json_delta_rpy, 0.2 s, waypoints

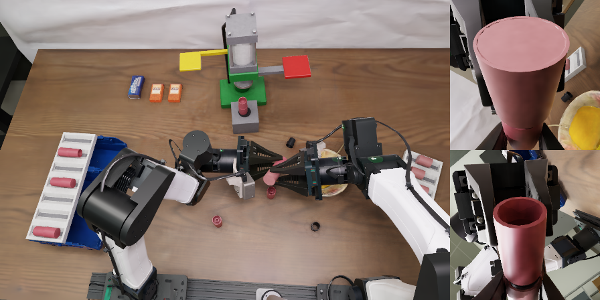R 236 -49 205, -3 97 -23, -60 -20 -77, 25. L 278 -52 177, 0 -100 1, -54 -1 -84, 22. Camera -6 -4 856, 41 10 -90, 6 -100 -8

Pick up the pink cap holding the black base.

{"right": {"position": {"x": 1.3, "y": 0.1, "z": -0.9}, "rotation": {"roll": -0.3, "pitch": 0.5, "yaw": -0.3}, "grip": 0.21}, "left": {"position": {"x": 0.2, "y": -0.1, "z": 0.3}, "rotation": {"roll": -0.1, "pitch": 0.5, "yaw": 0.6}, "grip": 0.17}}
